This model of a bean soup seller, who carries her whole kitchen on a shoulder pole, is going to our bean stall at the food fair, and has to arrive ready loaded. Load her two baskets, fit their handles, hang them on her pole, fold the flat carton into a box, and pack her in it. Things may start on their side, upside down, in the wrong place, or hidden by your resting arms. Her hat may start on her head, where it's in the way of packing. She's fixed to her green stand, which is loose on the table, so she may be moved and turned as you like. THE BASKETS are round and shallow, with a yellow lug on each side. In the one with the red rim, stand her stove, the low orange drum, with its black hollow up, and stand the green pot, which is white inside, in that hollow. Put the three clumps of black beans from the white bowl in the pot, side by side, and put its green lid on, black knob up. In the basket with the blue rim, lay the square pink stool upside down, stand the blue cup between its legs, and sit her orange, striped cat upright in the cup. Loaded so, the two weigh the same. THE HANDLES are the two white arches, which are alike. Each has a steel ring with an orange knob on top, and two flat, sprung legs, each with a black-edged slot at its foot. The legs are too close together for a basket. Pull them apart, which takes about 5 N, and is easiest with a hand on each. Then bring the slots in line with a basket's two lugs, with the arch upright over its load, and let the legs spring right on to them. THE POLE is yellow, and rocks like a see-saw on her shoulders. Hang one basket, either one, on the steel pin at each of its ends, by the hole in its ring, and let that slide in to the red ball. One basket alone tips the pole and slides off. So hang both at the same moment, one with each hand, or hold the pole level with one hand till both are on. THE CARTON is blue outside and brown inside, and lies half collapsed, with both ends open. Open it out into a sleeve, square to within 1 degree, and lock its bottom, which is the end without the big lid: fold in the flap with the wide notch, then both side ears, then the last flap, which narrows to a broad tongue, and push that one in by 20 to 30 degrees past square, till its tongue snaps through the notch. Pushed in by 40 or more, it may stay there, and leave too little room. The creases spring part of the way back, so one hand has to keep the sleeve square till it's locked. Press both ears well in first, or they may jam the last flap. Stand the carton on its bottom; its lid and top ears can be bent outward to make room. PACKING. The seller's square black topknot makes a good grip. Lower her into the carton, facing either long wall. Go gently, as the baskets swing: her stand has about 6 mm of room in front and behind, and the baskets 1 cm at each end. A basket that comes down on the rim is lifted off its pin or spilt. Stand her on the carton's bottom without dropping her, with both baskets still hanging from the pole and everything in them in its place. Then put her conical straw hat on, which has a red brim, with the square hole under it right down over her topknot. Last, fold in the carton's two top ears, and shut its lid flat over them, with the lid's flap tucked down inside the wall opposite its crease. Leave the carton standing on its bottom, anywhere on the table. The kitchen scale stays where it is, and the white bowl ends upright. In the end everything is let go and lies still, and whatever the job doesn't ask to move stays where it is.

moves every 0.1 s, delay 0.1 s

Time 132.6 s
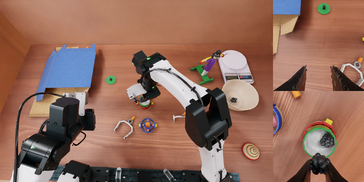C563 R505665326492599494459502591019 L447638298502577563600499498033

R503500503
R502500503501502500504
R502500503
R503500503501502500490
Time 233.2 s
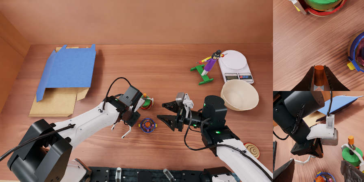C563 R519643301408523532539535585061 L486675304515597519580499440012

R497504503 L520442514533496480490
R497504503 L511453506530494482490
R497504503 L507459504529492483490
R497504503 L506458505529492483490
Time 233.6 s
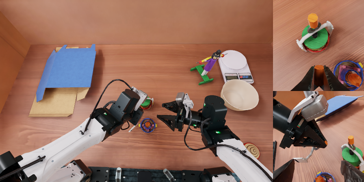C563 R519643301408523532539535585061 L494658309536578551581501441012

R498503503 L505458506529491483490
R499501503 L504459506529491483490
R499499502 L502463506529491484490
R499498502 L500465505529490484490
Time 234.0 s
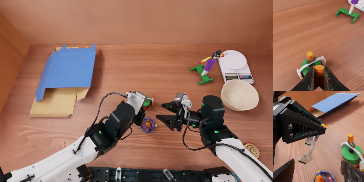C563 R518645301409525533540536584061 L500645311549544576584499446012

R499497501 L499471505523491489490
R499497501 L499480505516492495490
R499497501 L499484505512494498490
R499497501 L501482504512495497490
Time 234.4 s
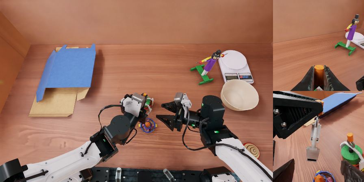C563 R518645301409525533541536584061 L502635313548513587588496452012

R499497501 L501487503509496499490
R499497501 L500492502506497501490
R499497501 L499496501504498502490
R499497501 L499496501503499502490
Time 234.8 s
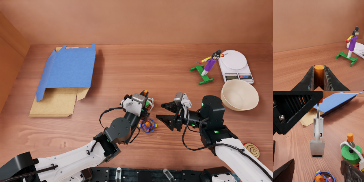C563 R518645301409525533541536584061 L503631314545503589589496455012

R500497501
R500497501
R500497501
R500497501 L500498500
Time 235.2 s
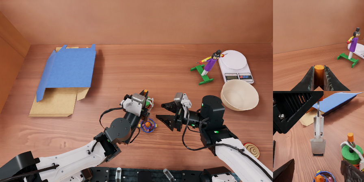C563 R518645301409525533540536584061 L503631314545502589589497455012

R500497501
R500497501
R500497501
R500497501
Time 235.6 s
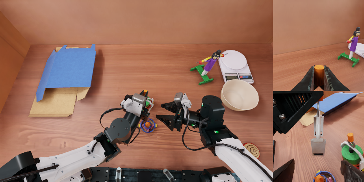C563 R518645301409525533540536584061 L503631314545502589589499455012

R500497501
R500498501
hold
hold
